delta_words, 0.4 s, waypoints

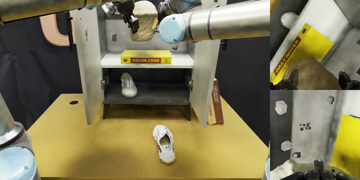R 107 65 928, -21 38 90, 9 93 -37, 0. L -21 76 906, 13 70 70, -51 -56 66, 70. Camera 591, -1 40 92, 100 2 0

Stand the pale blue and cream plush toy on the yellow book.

R down 14 away 23 ccw 1 close 1 L right 6 down 13 away 22 tipaway 0 open 1
